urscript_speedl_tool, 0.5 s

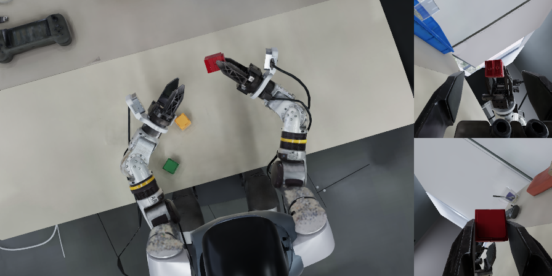R 24 781 250, -86 -23 46, 6 84 54, 32. L -75 795 201, 53 -28 80, 25 -85 -47, 63. Camera 960, -1 99 10, 100 1 0

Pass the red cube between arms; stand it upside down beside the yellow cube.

speedl(in_tool([0.010, -0.008, 0.040, 0.11, 0.15, 0.18]), a=5) # right
rq_move(255) # right
speedl(in_tool([-0.005, 0.011, 0.042, -0.10, 0.03, -0.13]), a=5) # left
rq_move(60) # left
